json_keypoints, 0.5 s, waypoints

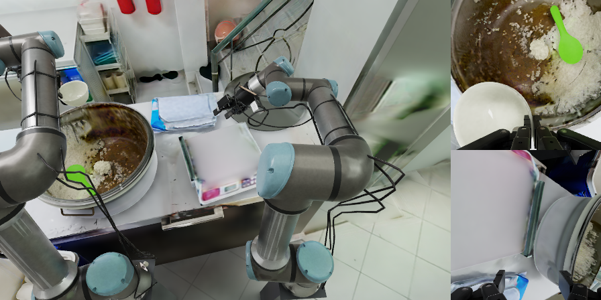R 557 -47 267, -6 72 -69, -34 64 69, 69. L 604 558 356, 8 -19 -98, -37 90 -21, 5. Camera -171 -18 1081, 56 -4 -82, -6 -100 1
{"right": {"points": [564.0, -133.3, 349.7, 572.2, -75.1, 236.1, 542.0, -18.6, 297.5]}, "left": {"points": [595.1, 581.2, 472.9, 599.7, 569.6, 352.9, 609.2, 546.6, 358.2]}}

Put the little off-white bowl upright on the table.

{"right": {"points": [564.0, -133.4, 349.6, 572.3, -75.1, 236.0, 542.0, -18.7, 297.4]}, "left": {"points": [626.7, 648.2, 523.5, 636.1, 636.7, 404.0, 648.9, 621.3, 408.2]}}
